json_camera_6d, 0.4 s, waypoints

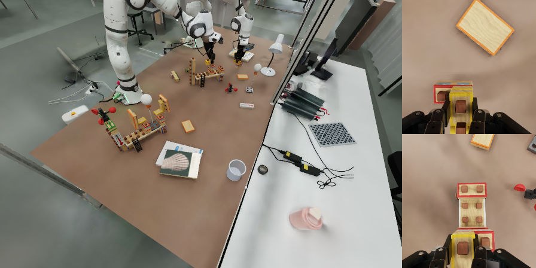R 84 -592 1292, 19 51 84, 41 74 -54, 32. L 346 -678 1485, -5 59 80, -77 49 -41, 32. Camera 860, 6 -60 -80
{"right": {"position": [0.084, -0.592, 1.292], "rotation": [0.891, -0.449, 0.066, 0.410, 0.735, -0.540], "gripper": 0.032}, "left": {"position": [0.346, -0.678, 1.485], "rotation": [0.635, 0.640, -0.432, -0.771, 0.486, -0.412], "gripper": 0.032}}

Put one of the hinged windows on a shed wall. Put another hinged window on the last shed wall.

{"right": {"position": [0.083, -0.588, 1.297], "rotation": [0.888, -0.457, 0.052, 0.410, 0.735, -0.540], "gripper": 0.000}, "left": {"position": [0.346, -0.678, 1.484], "rotation": [0.635, 0.640, -0.432, -0.771, 0.486, -0.413], "gripper": 0.000}}
